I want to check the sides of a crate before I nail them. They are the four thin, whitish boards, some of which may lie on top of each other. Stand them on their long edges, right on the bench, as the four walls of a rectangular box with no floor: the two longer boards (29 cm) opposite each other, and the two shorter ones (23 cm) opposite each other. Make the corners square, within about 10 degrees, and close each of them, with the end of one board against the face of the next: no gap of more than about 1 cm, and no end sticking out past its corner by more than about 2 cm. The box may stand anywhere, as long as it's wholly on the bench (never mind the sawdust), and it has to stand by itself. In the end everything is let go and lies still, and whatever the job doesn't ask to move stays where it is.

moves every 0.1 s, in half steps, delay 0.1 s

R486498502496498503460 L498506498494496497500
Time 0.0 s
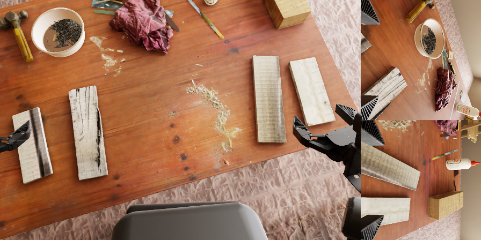C575 R584677308480558579597498526108e579665186 L390678309530559575592501461108e406661191

R473498507493496507460 L497514496487494494500
R450488514490492513460 L492520497479490489500
R436488516484490516460 L491526495473486487500
R431482522492486517475 L493528495471486486500
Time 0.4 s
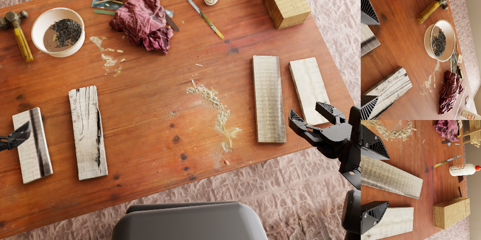C575 R578678309474563573596507528067e582667192 L388682307529566569594491468108e403660194

R458482517493492509486 L498516500485492492500
R461494509485496508495e614446544 L496516500485492492500
R456490513478496512500e633430564 L491528493475486489500
R434480512474494519500e622434591 L489528495471482488500
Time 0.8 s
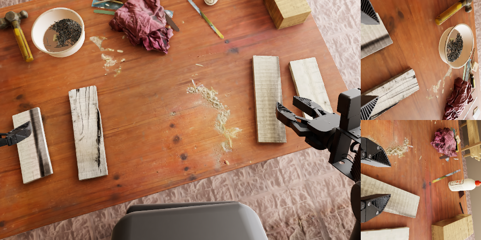C575 R567677312464563569593515534049e589666202 L387687306529574560596479479108e397658200

R420466515471492525500e619426601 L486528496481486494500
R437462508475494521500e603428579 L492514499484488500500
R435462508471492523500e603420579 L495514493477482503500e410402495
R430468510469492524500e595414578 L479512487472470513500e413402506
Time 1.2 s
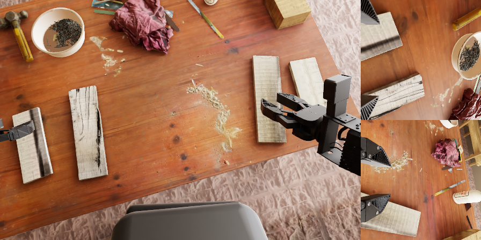C575 R556676314455566561589526537049e601659211 L386693306529579553596473489108e392654205

R430480514469492522500e575420578 L480512481468464518500e423410517
R438496517474490517500e546440570 L479506477465458522500e435418522
R438498515480490516500 L475502475462454528500e435410518
R436494516482490516500 L471506470460450531500e436404516
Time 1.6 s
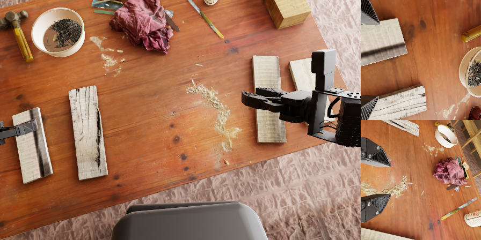C575 R542672316441567545581547536049e613646224 L385697306518586548598479501108e384645205

R440492515484490514500 L466514464458448531500e440404517
R462494512491494509500 L465518457461454525500e452420514
R475496509493496507500 L469536454465464520500e471446511
R475496507493498507500e501488522 L478546463476478511500e487476507
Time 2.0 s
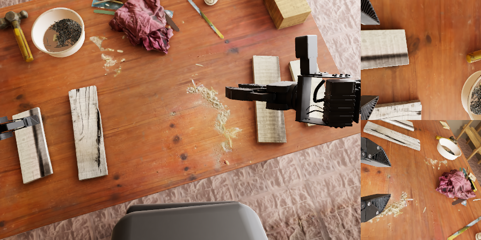C575 R532671319433566535574557535049e612644234 L382698305498592538597493523108e377636207

R479496508495498505500e502488518 L496542483492494503500
R485498504496498503500 L500528496498498502500
R488498503 L502522498
R490498503498498504500 L500516500498498500500
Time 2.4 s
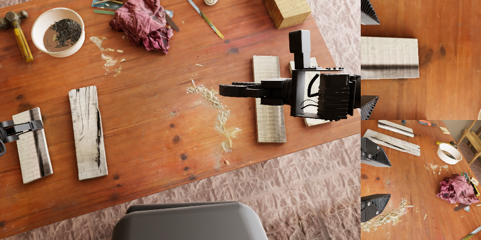C575 R528671320430564531572561534049e612643238 L380705301492595531596499529108e376634208

R490498503 L500514500
R492500503498498502500 L500510502
R490500501 L500510502500498502500
R492498501498498502500 L500512500
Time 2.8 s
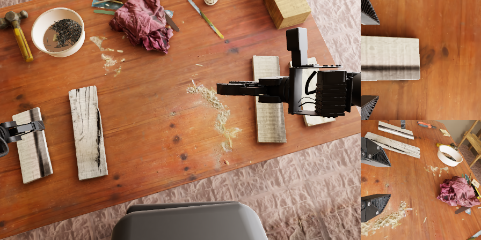C575 R526670320429564530570563534049e611643239 L380708301491595530595499530108e377635209

R490498501496498503500 L500512498
R494498501 L502506500
hold
hold
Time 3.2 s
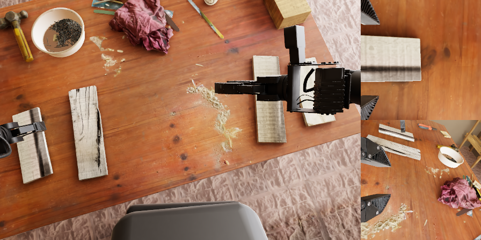C575 R525670320428563528569564533049e611643241 L380710301490595530595500530108e377635208

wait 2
L500510504
L497520506
L500514502
L500512502
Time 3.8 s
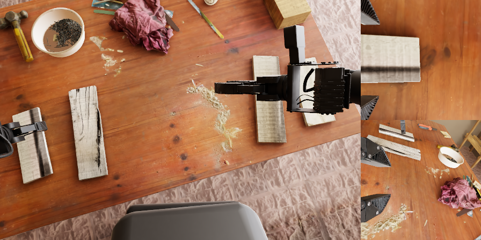C575 R525670320428563528569564533049e611643241 L380712302491595530595500531108e377636209

L498514504
L498516502
L500512504
L500510504
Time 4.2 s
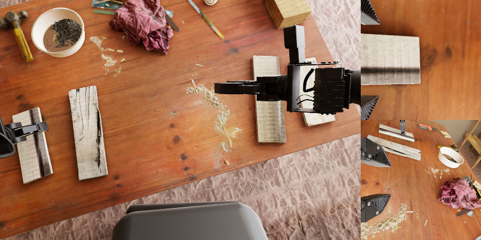C575 R525670320428563528569564533049e611643241 L379715302491595530595500531108e378637210

L500510502
L498510502
L500510502
L500506502
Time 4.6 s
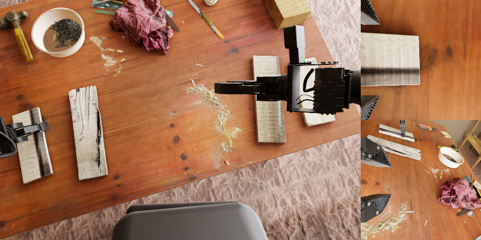C575 R525670320428563528569564533049e611643241 L379717303491595530595500531108e378638210

hold
hold
hold
L500500500500500500460
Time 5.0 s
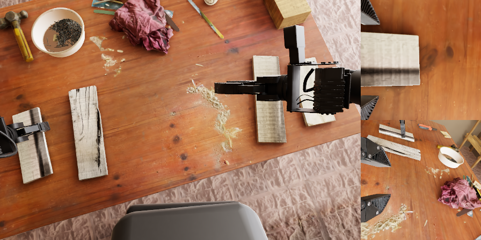C575 R525670320428563528569564533049e611643241 L379717303491595530595500531108e378638210

L500500500500500500460
L500500500500500500464
L500500500500500500479
L500500500500500500486
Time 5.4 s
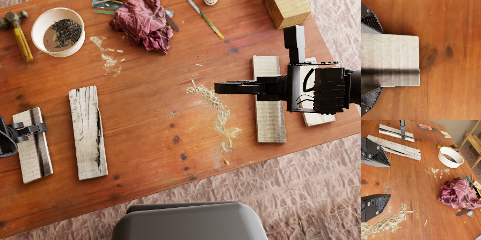C575 R525670320428563528569564533049e610643241 L379717303491595530595500531083e378638210

L500502500500500500486
R488500499 L500478500500500500486
R476500495 L500456500
R461500493500500502500 L507436507502500498490
R455500493500500504500 L519432510504500497490
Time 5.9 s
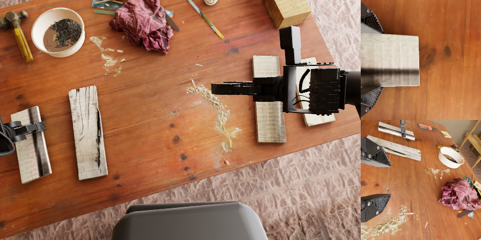C575 R522670320428563528569564533049e609644241 L380712303492595529595499531083e377636210

R459498493 L521440511504502497490
R461498493 L536458516505502491490
R459498493500500504500 L554468523508500487490
R457498491 L557472525508500485490
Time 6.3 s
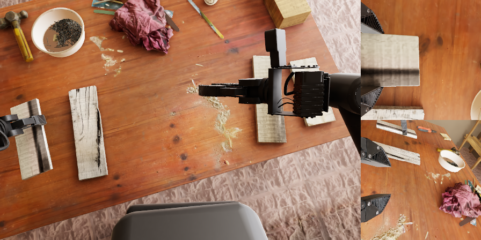C575 R514670319427562528568566532049e606647243 L387702305498595532595492531083e376634211

R459500493 L562478524508500485490
R457500493500500502500 L563482526510500485490
R459498493 L566484524508500483490
R459500493500500504500 L566482524508500483490
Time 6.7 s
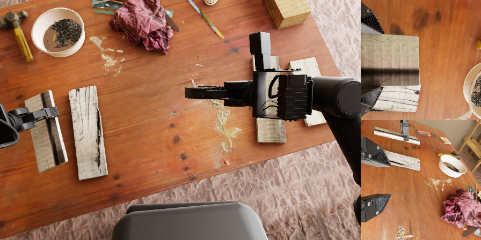C575 R506670317426561527567567532049e602650244 L400698310509592538593479530083e378637211

R456498495 L567482526510500483490
R461498493e483508510 L568484524510500483490
R459498493500500502500 L568482524508500483490e509514507
R458500495498500502500 L569480526508500481490e509514509
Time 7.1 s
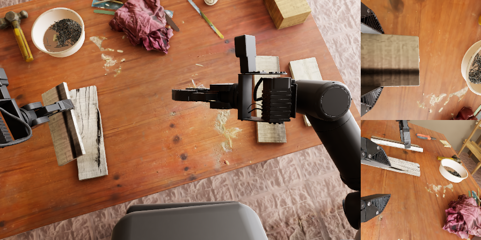C575 R497670316425560527566568531049e598652245 L413695315519588543589466529083e381642212

R459498493 L566482524508500483490
R458498495500500504500 L568482524510500483490
R456498495 L570480524510502483490
R459498491 L566482524508500483490
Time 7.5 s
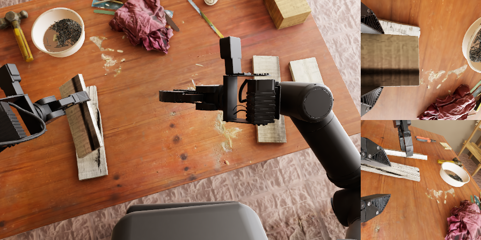C575 R489671315424559527565570531049e593655247 L426692320530582548584453527083e384646214

R459498491500500504500 L566482524508500483490
R458498495 L570480524510500481490
R459500493 L568480524510500483490
R459500493498500502500 L568480524508500483490
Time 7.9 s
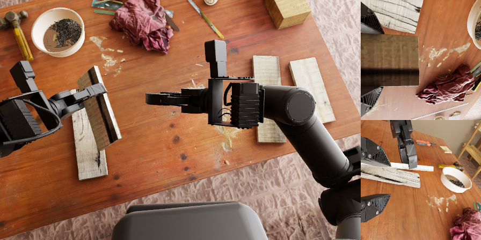C575 R481670314423558526564571531049e588658248 L440689324539575553578442525083e389652216

R458498495498500504500 L570480524508500481490
R460500495 L568480524510500483490
R472512513502500496500 L560482521508500485490
R481522526505500491500 L550482518508500487490
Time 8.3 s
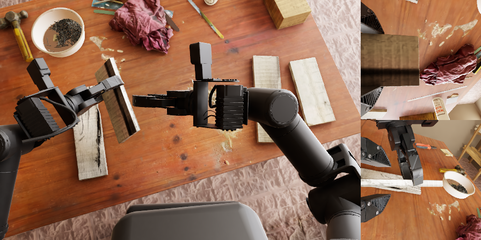C575 R473671313422557526563572530049e582659250 L453686329548567557570432522083e395658218

R486522529505500491500 L539486515505500489490
R490514519503498494500 L529490510503502492490
R492512515502500496500 L519492508503500494490
R492512515502500496500 L515492508
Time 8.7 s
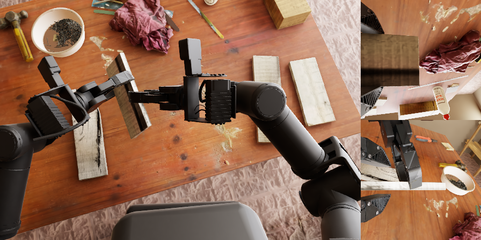C575 R471675318426561527567567532049e578658254 L460685332552562559565427519083e399661219

R491512509 L514492504502500496490
R495510509502500496500 L512492503
R495508507 L510494503
R495506507 L510494503502500498490
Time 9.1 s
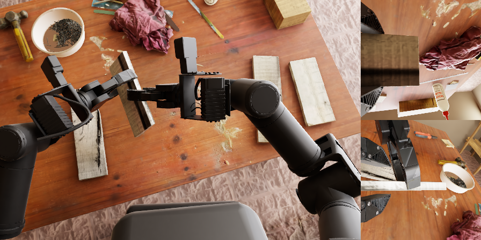C575 R469677320427562528568565533049e577658255 L462684332553560560564425519083e401662220

R497508508 L507494505
R497508508500500498500 L508494503502500496490
R495506505e505492511 L508494503
R498502504e507492509 L504496502
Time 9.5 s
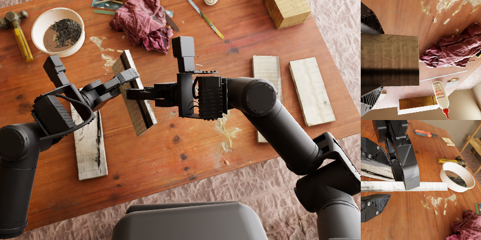C575 R468679321427563528569565533049e576658256 L464684333554559560563424518083e401662220

R504504502
R504502502
R504502502
R504502502
R504502502
hold
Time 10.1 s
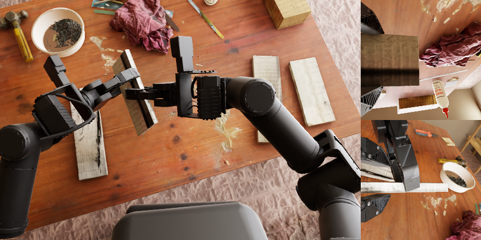C575 R468679321427563528569564533049e576657257 L464683333554559560562424518083e402662220

hold
hold
R502502502500500500460
R504504502500500500460
R504504502500500498460
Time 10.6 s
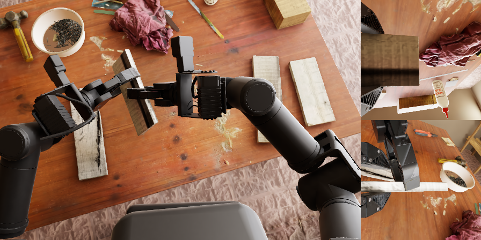C575 R468679321428563528569564533030e577657257 L464683333554559560562424518083e402662220

R500500500500500500479
R498498498500500500483
R498498498500500500483
R498498498500500500483
L500500500500500500526
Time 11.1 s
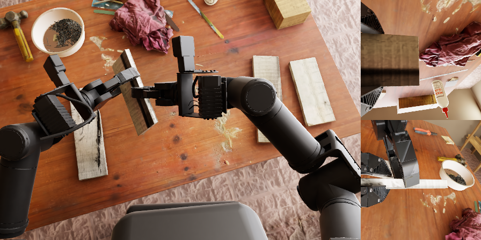C575 R469680322428563528569564533017e577657257 L464683333554558560562424518083e402662220

L500500500500500500526
R498498500 L498500500500500500522
R498496500 L498500500500500500510
R505498495504492498490 L484494496
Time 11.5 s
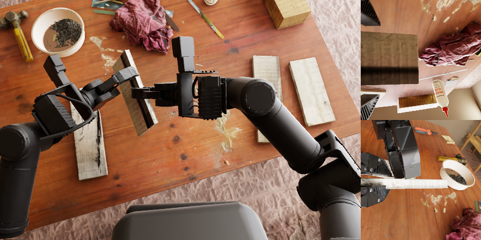C575 R469680321428564528570564533017e577657257 L464683333554558560562424518107e401662220

R511500489506486497490 L471488492
R526506487511480491490 L451478490
R532510482513474490490 L439470487
R525506489511482491490 L453480492
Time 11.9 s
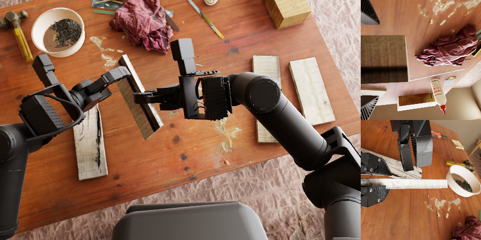C575 R471680318427564522566560545017e580654258 L458679332555558560562423517108e398660219

R525504491511482491490 L453482492
R525504479513474492490 L445474485
R523504491509484493490 L449480492
R524504489509484493490 L451482492
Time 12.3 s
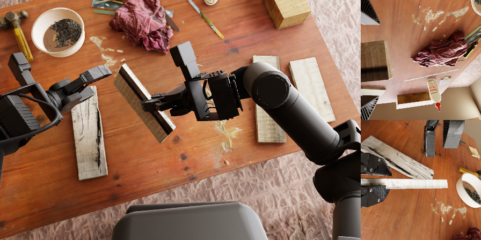C575 R475682314428567516561552559017e584650261 L448673330555558561562423517108e392655216

R528506481513476490490 L443476487
R525504489511482491490 L452480494
R524502489511480493490 L463486493
R531508480513472490490 L461484489
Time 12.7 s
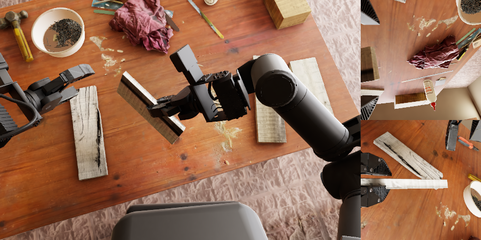C575 R480683310429570511554544572017e587647262 L440669328555558561562423517108e387650215

R537508478516470488490 L470490496
R535506476518470488490e541454511 L488500499
R535506476518470488490e543448511
R537508476518470488490
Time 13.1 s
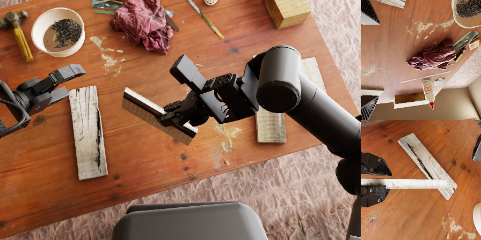C575 R486685305433574503539532586017e593641264 L435667327554558561562424518108e386648214

R535506478516470488490
R535508476516470488490
R535506478518470488490
R537508474516468488490
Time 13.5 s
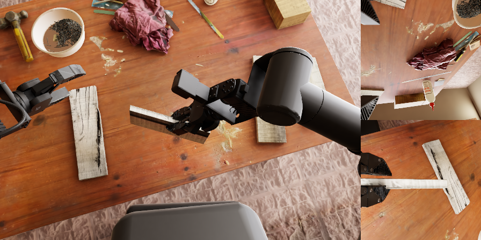C575 R492686299439579497520519596017e599632265 L435667327554558561562424518108e386648214

R535508476516468488490
R537508478518470488490
R535512474518470488490
R535518474516470488490
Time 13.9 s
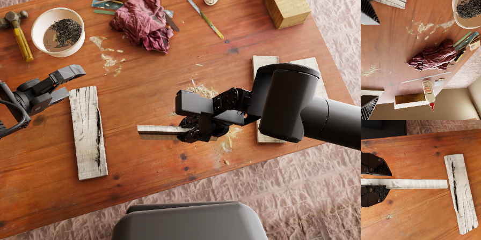C575 R499688294447585493498507600017e604625265 L435667327554558561562424518108e386648213

R524528483509480493490
R515532494504492497490
R510530497
R508526499500498498490
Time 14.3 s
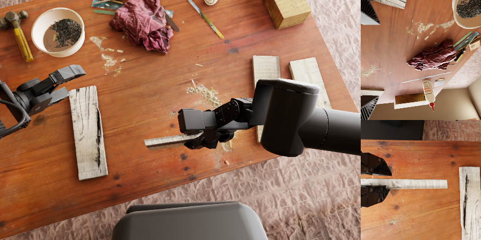C575 R503693291452587492486501599017e607622263 L435667327554558560562424518108e386648213

R506522501
R506516501500498498490
R504512500
R502512502
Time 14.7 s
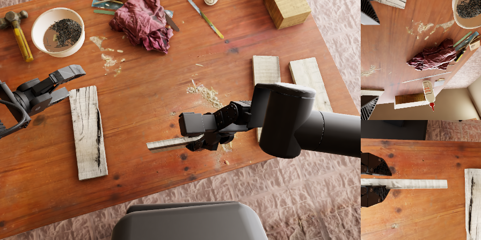C575 R503697290453588492484501599017e607623263 L435667327554558560562424518108e386648213

R502512502502500500490
R502512500
R502510500
R504506502
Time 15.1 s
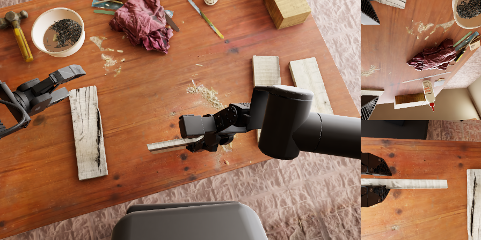C575 R503699290453588492484500599017e607623263 L435667327554558560562424518108e386648213

R503502504
R503502504
R503502504
R503500504
R502500504
hold
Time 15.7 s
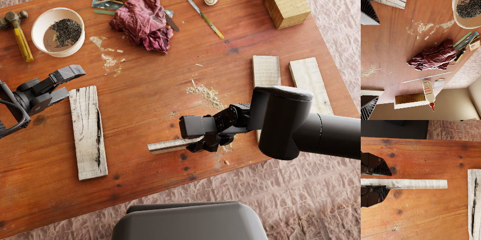C575 R504700290453588492484500599017e607624262 L435667327554558560562424518108e386648213

hold
hold
R502504502502498500490
R502506502
R504510498
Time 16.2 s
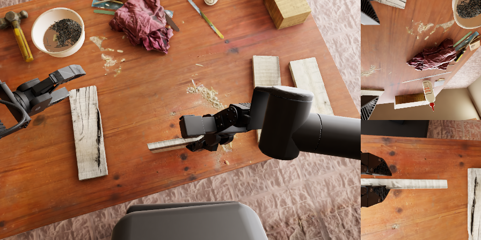C575 R504700290453588493483499599017e607624262 L435667327554558560562424518108e386648213

R502508500
R502510498
R500510498
R500510496
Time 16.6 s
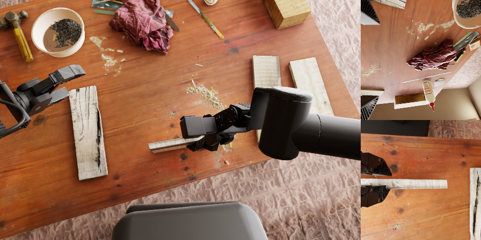C575 R504701291453588493483499599017e607624262 L435667327554558560562424518108e386648213

R500508498
R500500500
hold
hold
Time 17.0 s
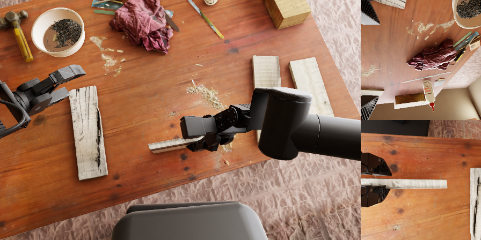C575 R504702291453588493483499599017e607624262 L435667327554558560562424518108e386648213

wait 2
R498500500500500500540
R498500500500500500540
R500500500500500500540
R500500500500500500540
R500478500500500500540
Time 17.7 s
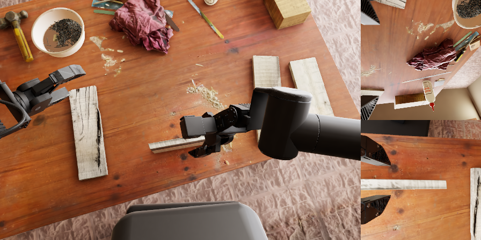C575 R504702291453588493483499599057e607624262 L435667327554558560562424518108e386648213

R500456500500500500540
R505420507502502500531
R513398510502506500518
R533422526502516500508
